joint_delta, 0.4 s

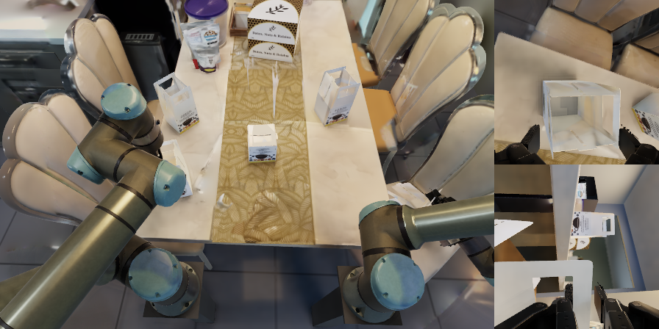R joints -5 -41 115 -64 -33 -97, 337 -585 -4, 88 46 10, -9 -5 99, 27. L joints 64 -129 131 -104 -80 50, 325 331 242, 26 8 -96, 93 26 27, 87. Camera -146 49 942, 53 3 -85, 3 -100 -2

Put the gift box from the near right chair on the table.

R492495512499519492499 L500500500500500500501
